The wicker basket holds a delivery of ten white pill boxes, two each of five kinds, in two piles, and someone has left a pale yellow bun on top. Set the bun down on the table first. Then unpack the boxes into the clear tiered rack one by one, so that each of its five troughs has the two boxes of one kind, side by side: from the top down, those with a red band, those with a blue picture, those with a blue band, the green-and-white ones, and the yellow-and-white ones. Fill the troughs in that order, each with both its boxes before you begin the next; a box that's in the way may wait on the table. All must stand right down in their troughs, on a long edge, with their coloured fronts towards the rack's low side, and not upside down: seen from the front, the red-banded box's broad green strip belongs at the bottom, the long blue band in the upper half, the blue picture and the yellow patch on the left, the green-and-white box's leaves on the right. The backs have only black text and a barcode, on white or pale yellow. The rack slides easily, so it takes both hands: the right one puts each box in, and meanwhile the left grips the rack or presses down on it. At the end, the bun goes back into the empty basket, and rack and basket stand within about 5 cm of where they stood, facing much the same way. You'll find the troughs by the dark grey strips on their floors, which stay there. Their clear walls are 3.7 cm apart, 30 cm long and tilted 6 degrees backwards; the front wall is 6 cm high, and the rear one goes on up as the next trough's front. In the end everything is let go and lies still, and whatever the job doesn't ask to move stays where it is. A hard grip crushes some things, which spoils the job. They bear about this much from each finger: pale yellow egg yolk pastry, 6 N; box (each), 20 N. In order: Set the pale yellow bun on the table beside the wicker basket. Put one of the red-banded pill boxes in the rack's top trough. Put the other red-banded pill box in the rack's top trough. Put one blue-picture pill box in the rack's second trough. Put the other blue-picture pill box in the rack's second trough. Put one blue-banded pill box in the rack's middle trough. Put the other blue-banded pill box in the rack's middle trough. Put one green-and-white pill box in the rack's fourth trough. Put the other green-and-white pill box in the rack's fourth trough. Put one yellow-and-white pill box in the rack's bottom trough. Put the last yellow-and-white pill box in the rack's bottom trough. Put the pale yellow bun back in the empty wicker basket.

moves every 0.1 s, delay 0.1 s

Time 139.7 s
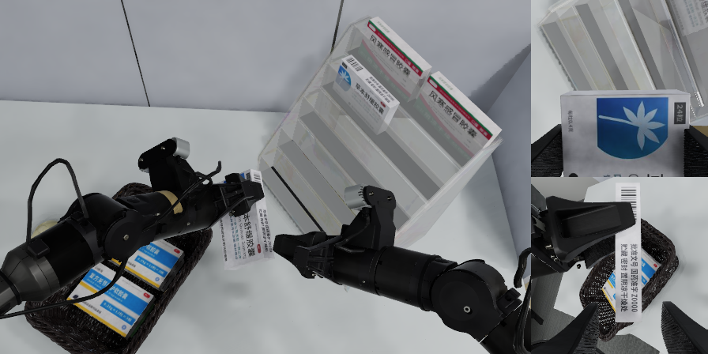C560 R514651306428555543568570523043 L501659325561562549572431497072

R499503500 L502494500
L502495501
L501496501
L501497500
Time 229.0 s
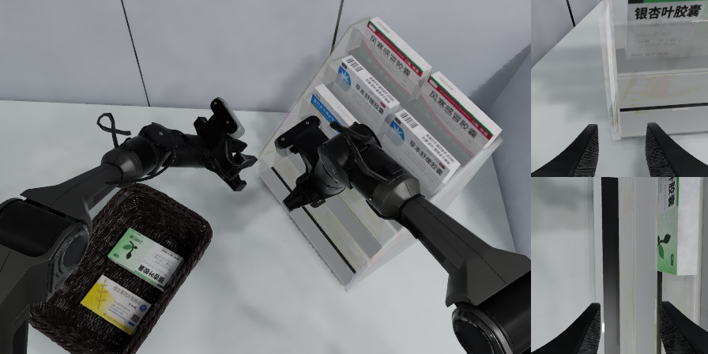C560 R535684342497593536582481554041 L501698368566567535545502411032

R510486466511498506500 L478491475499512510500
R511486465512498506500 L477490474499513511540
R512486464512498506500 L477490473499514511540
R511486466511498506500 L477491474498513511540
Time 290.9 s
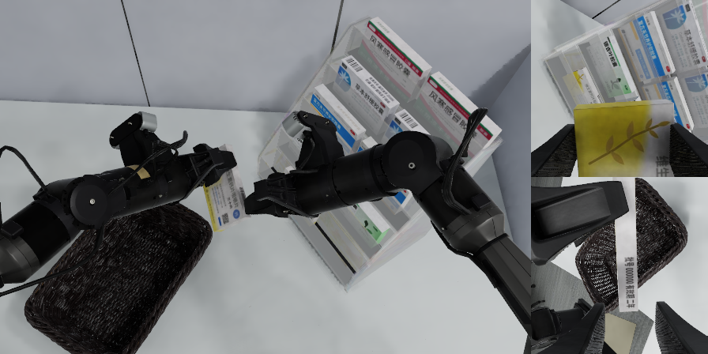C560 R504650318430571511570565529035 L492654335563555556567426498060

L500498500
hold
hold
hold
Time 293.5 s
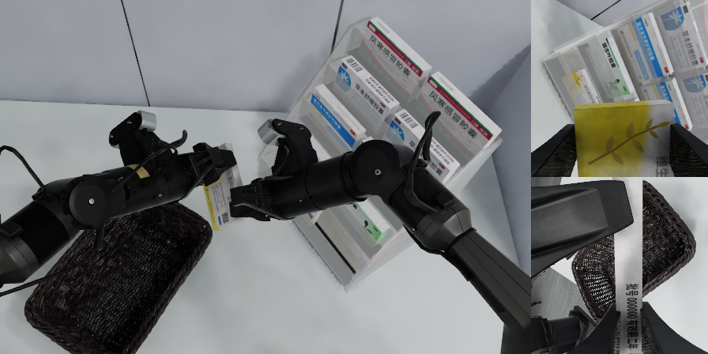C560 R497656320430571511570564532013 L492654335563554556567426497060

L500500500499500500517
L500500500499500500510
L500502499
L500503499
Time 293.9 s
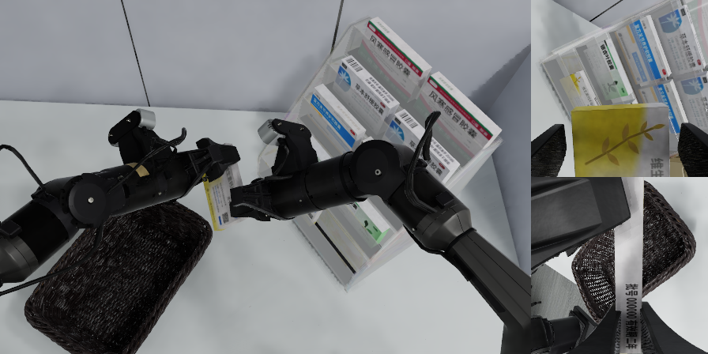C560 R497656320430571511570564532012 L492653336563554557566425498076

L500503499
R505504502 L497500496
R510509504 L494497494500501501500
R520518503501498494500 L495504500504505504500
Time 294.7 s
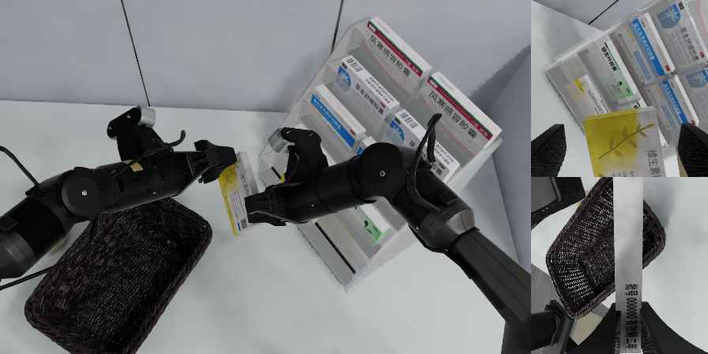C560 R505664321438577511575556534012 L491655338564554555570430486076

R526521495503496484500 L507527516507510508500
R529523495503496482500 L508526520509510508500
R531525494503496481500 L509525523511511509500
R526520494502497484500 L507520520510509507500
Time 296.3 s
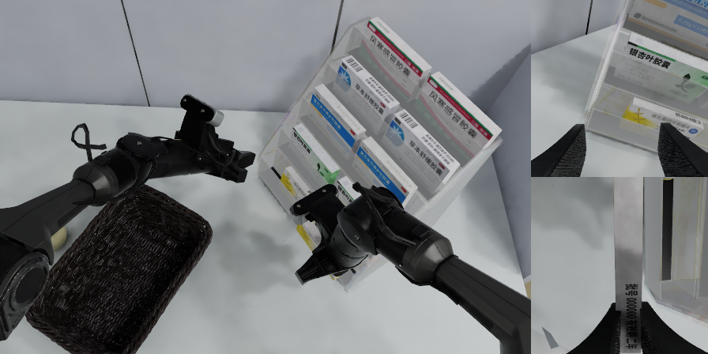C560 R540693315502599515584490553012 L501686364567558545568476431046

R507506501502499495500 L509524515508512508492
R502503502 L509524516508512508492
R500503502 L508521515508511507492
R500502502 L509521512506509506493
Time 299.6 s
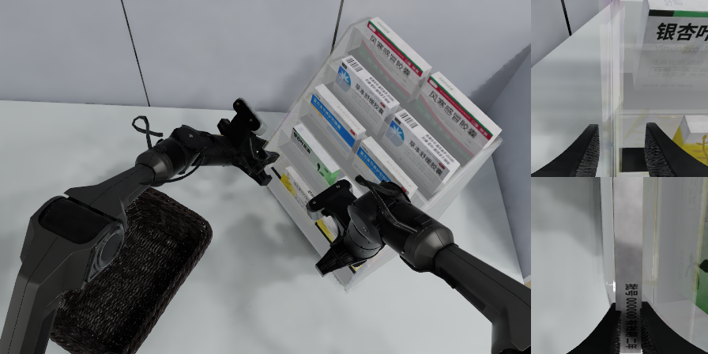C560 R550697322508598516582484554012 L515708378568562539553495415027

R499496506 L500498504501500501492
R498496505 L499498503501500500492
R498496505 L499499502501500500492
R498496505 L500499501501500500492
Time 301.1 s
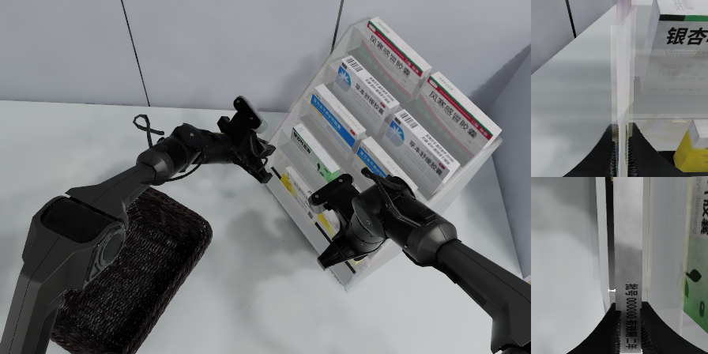C560 R548697324506598518583485554012 L515708379568561540554496416005

R501524498
R501527496
R502525496
R503522497
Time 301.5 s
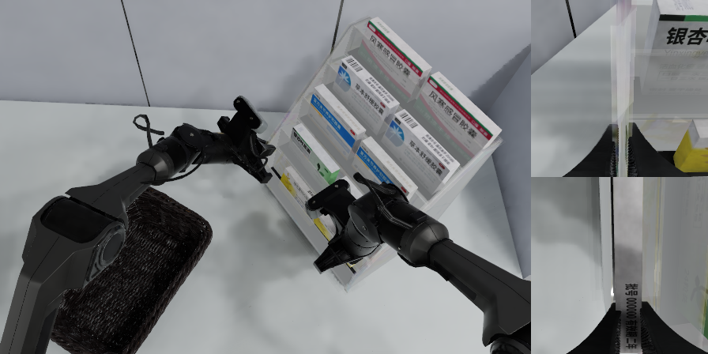C560 R548704324505598517583486554012 L515708379568561540554496416005

R503520497
R504517497
R504514497
R504510497
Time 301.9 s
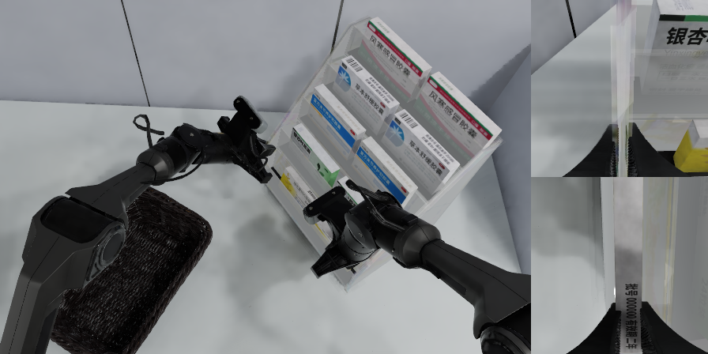C560 R548708324505598517583486554012 L515708379568561540554496416005

R504507497
R504505496499500499514
R504504496499500499509
R505504496
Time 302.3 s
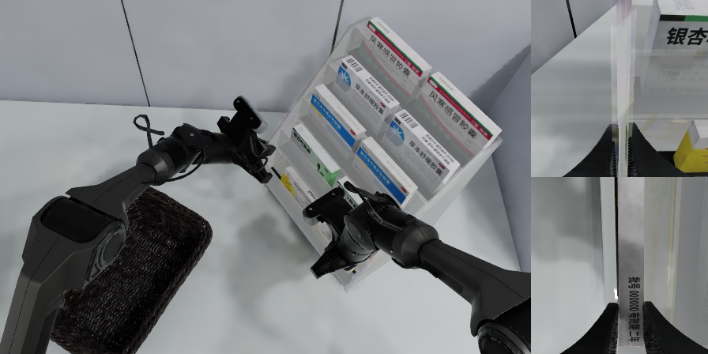C560 R548709324505598517583486554023 L515708379568561540554496416005

R504503497
R502502498
hold
hold
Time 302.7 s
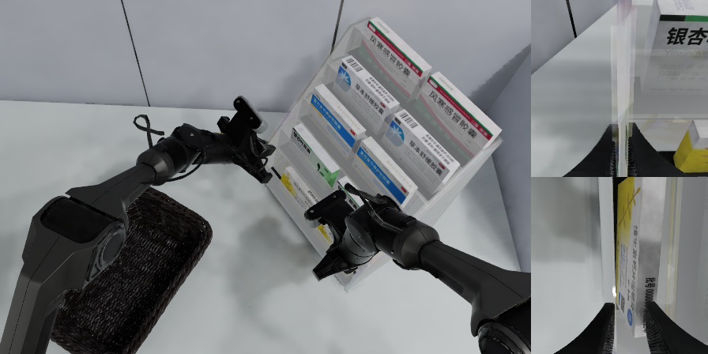C560 R548710323505598517583486554022 L515708379568561540554496416005

L500500499500500500528
L500500499500500500528
L499499501500500500518
L496498505
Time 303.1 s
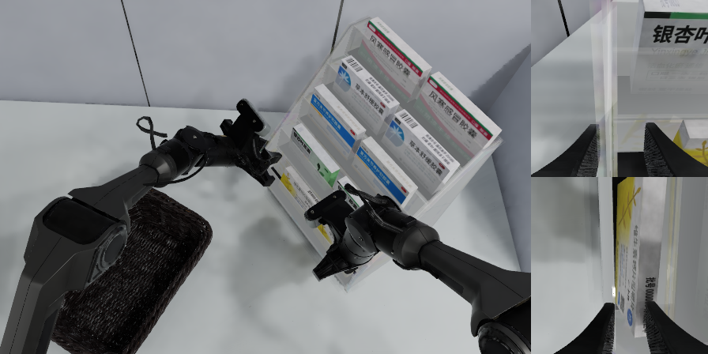C560 R549710323505598517583486554022 L516708378568562539553495415032

L495497506
L495498505
L496498504
R500494499 L497499503
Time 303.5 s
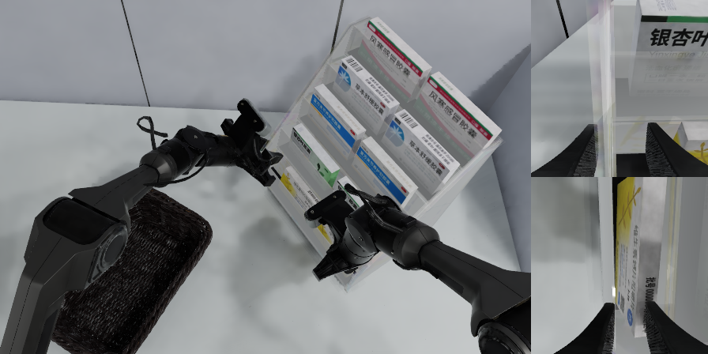C560 R549710323506598517583486554022 L516708378568562539553496415032

R499488498 L497499502
R493481491 L494497499
R487475486 L491494495
R479475481503500502500 L481489488
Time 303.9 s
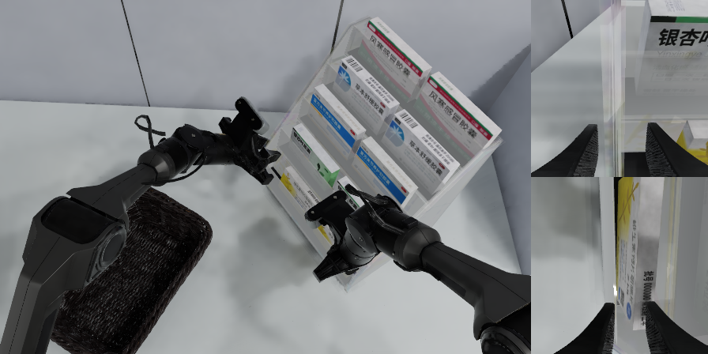C560 R547706320506598516583486555022 L514707378568562540553496415032

R474477479506500504500 L472485482
R480483485506500504500 L477488485
R485484489510499507513 L475490486496495501500
R485480493516497511513 L471492484492491503500
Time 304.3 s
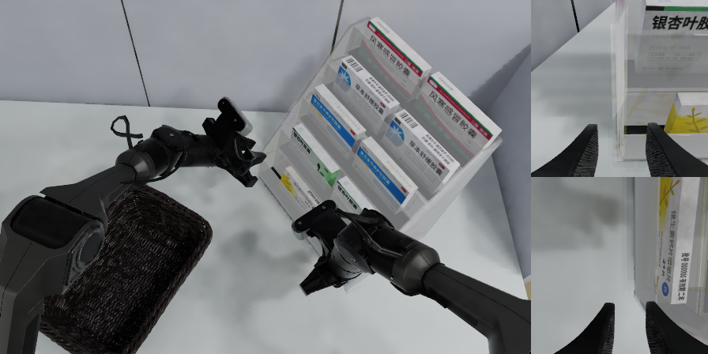C560 R541702314502597523583486554030 L505702373567563540555495417032

R482476494521496514508 L465492483489485504500
R480474495523496515500 L461493484489480505500
R482476497520497514500 L458492487490477504540
R485479498516497512500 L457491488491475504540
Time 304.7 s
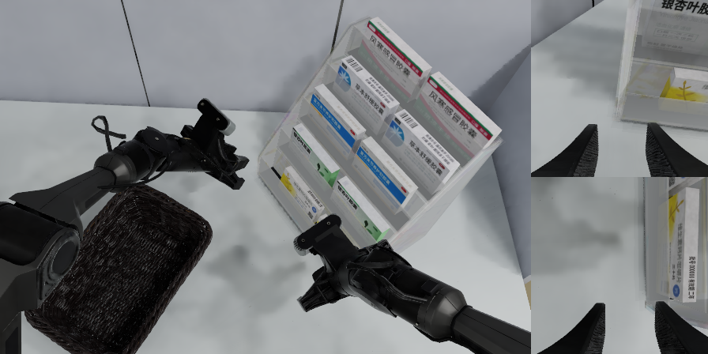C560 R537697312490591541583485553034 L496699368558570543568488427046

R489484500510498508500 L457488488493475502540
R492489502506499505500 L457486488495474501534
R494492502503499502500 L470491492498482500521
R496493502502499502500 L471489492499481498508
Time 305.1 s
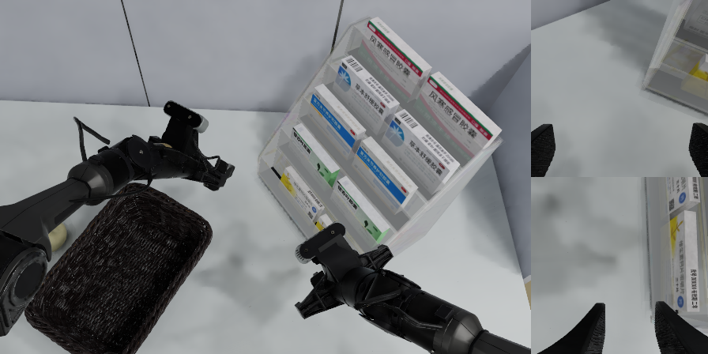C560 R535695312485587547584486553034 L483694364544574550584485448098

R496493502502499502500 L468487490500480498500
R496493502502499501500 L462488488498476498500
R496494502 L459492488497475498500
R497495502 L459498487495475499500
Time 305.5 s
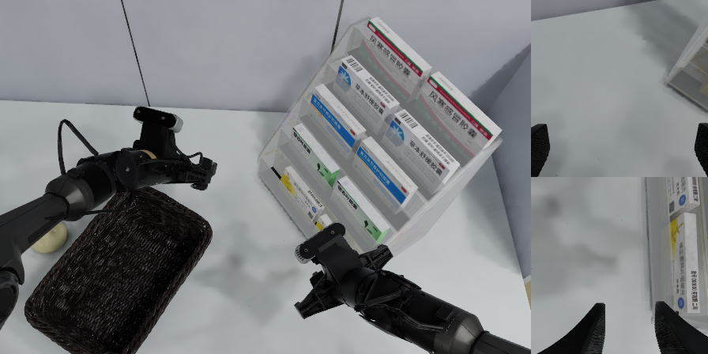C560 R535694312484586548583486553034 L472690359533575557593482469099

R498495502 L459502486494475499500
R499496502 L459503486494476500500
R499497501 L459505484493476500500
L459505483492476500500
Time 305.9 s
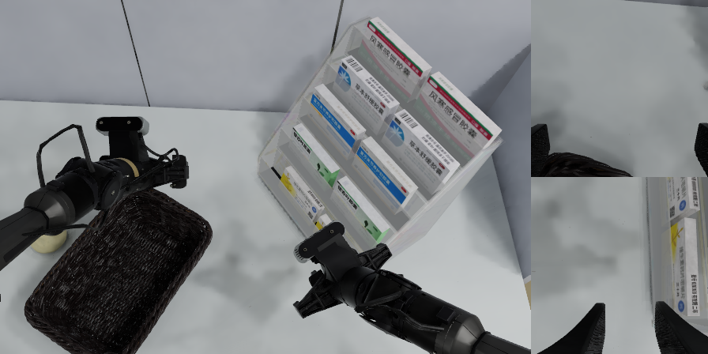C560 R534693312483586548583486553034 L459690355517579559598481498099

L459506483492476500500
L459506482491476500500
L459506482491477500500
L459506481491477501500
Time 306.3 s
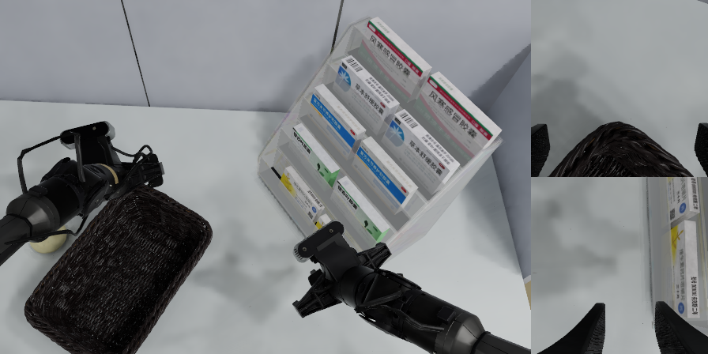C560 R534693313483586549583486554034 L444691349500585553594482530099

L459506481492477501500
L459506480492476501500
L458506480491476500500
L458506480491476500500
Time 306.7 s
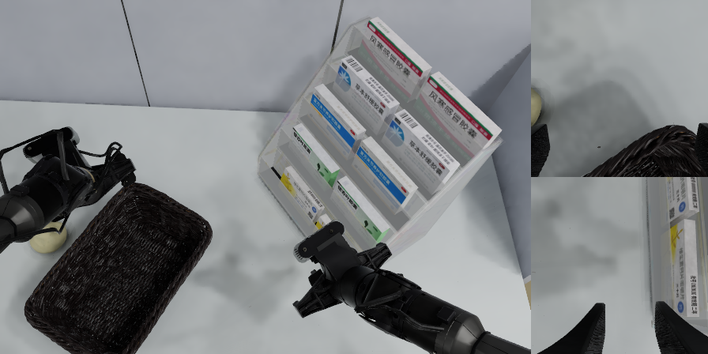C560 R534693312483586549583486553034 L432692344487589544584486552099

L459505481491477500500
L462505483492477500500
L463506483492477500500
L470517486493481500500
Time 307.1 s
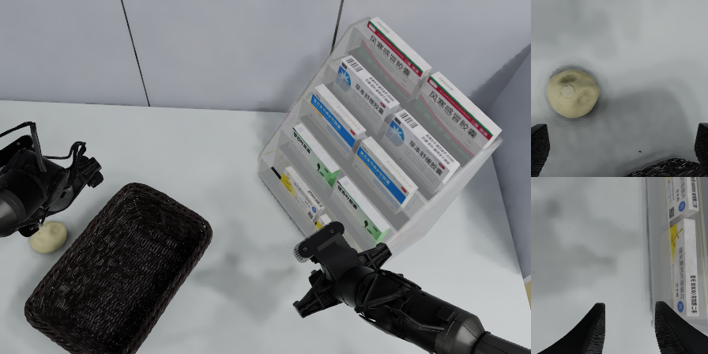C560 R534693312483586549583486553034 L418693338476592532568492573099

L477525489494485500500
L485528492496490499500
L488527493496493500500
L492521495498496500500
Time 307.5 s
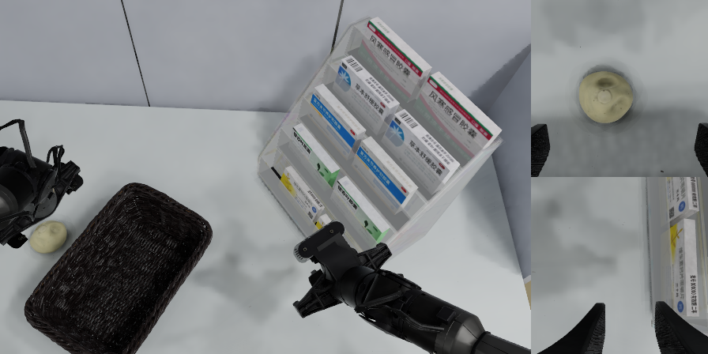C560 R534693312483586549583486553034 L411700335473594522555496584099

L494518497498497500500
L495516497
L496516497498498500500
L497515497
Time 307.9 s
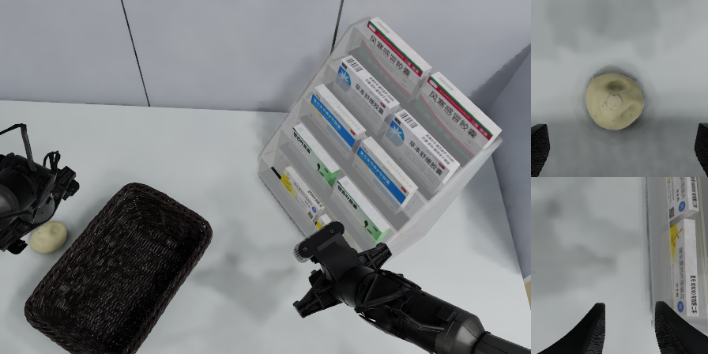C560 R534693312483586549583486553034 L410703334472594520552497586099

L497515497499499500500
L497515497499499500500
L497514497
L498511498
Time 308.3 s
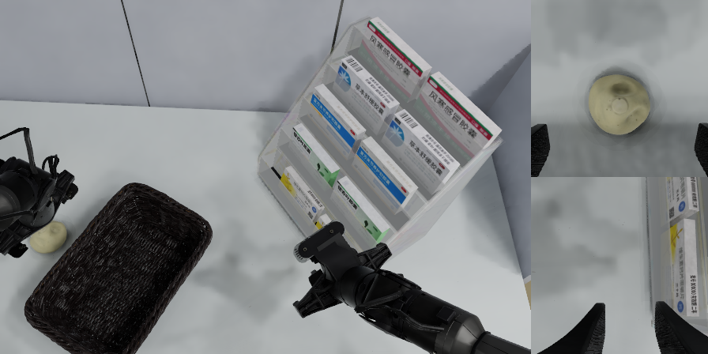C560 R534693312483586549583486553034 L409705334471594519550497587099

L499509498
L500507498
L501507498
L501507498
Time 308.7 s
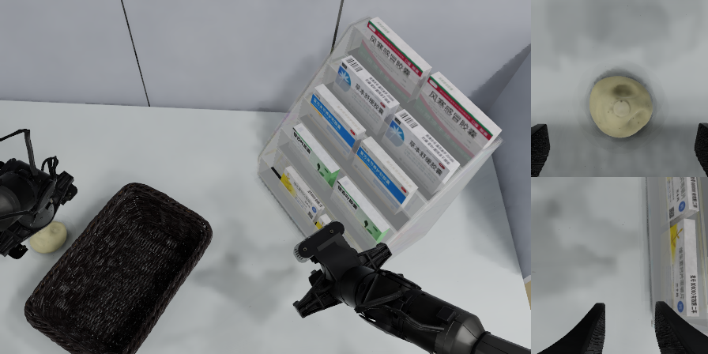C560 R534693312483586549583486553034 L408706334471594520550497587099

L501507498
L501505499
L501503499
hold
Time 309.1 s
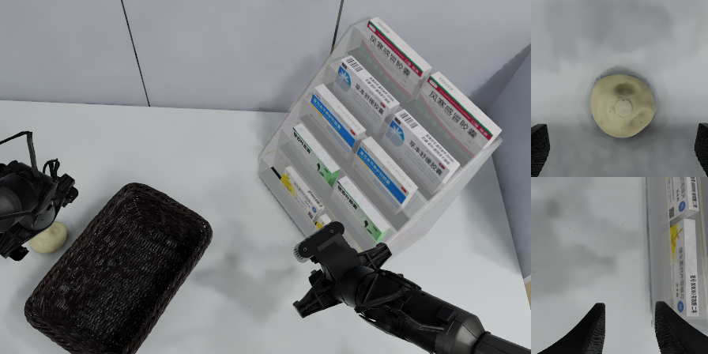C560 R534693312483586549583486553034 L408707333471594519550498586099

hold
hold
hold
L498508502498499497495
L497516503496499494495
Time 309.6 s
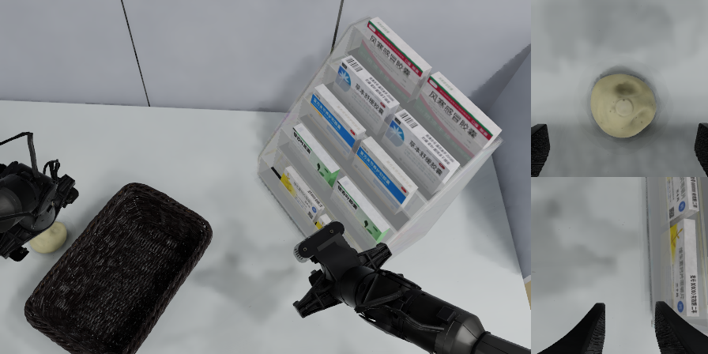C560 R534693312483586549583486553034 L408709333472594517550499587096

L495528506494500490495
L494535508494500487495
L496527508496500490495
L497522507498500493495
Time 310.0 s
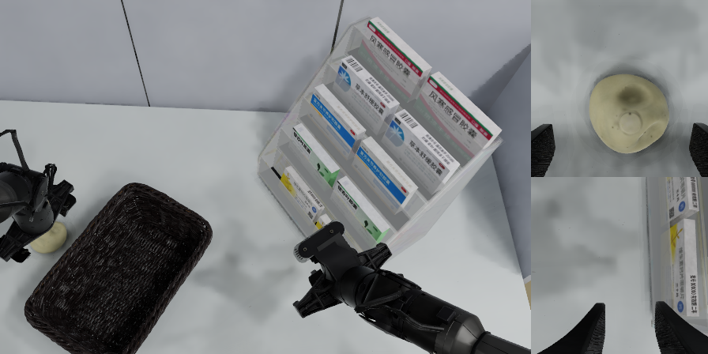C560 R534693312483586549583486553034 L406720333483598509549500587089

L497520507500500496495
L498517508501500497495
L498513507
L499505506
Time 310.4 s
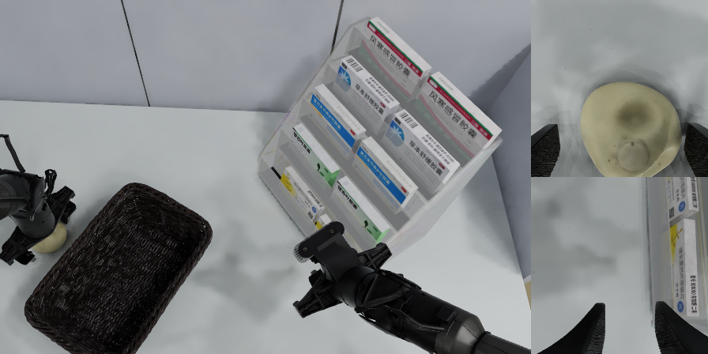C560 R534693312483586549583486553034 L406725334485599508550500587084

L499500506
L499498505502500500495
L500498505501500500495
L500498504501500500495
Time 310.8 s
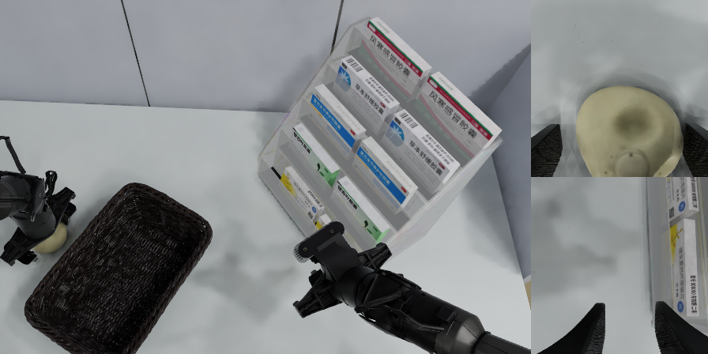C560 R534693312483586549583486553034 L405726335485599509550499587079

L500498504501500499495
L500498503501500499495
L500499502501500500495
L500499501500500500495
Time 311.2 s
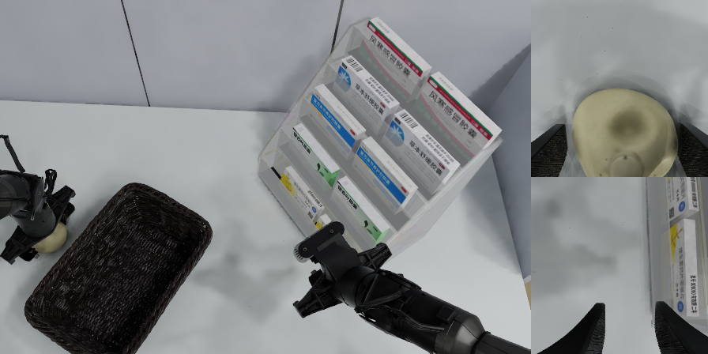C560 R534693312483586549583486553034 L405726335486599510550499587072

L500499501500500500495
L500499501500500500495
L500500499500500500495
L500500499500500500495
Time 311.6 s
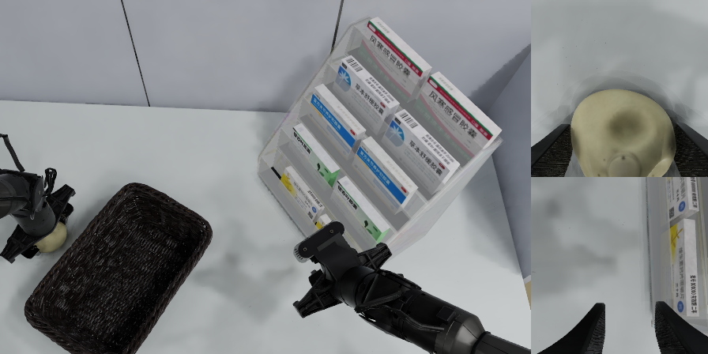C560 R534693312483586549583486553034 L405726336486598510550498587066

L500500499500500500495
L500500499500500500495
L500500499500500500495
hold
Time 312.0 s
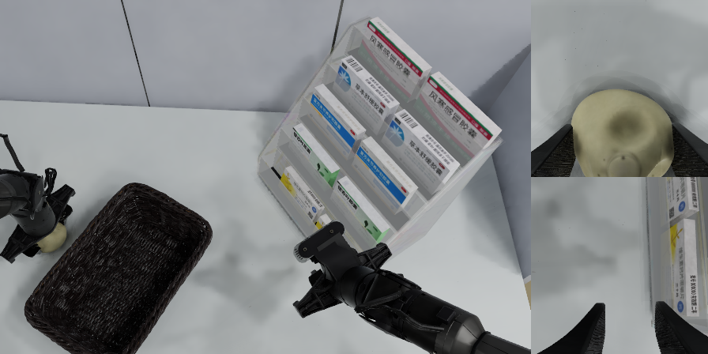C560 R534693312483586549583486553034 L405726336486598510550498587061

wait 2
L500496499
L500492499
L500477499
L500463500
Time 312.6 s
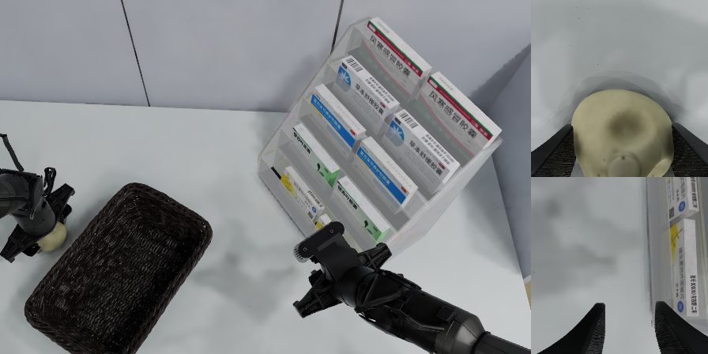C560 R534693312483586549583486553034 L405722336486598511550498587061

L500450499
L499441501
L499438500
L499437499
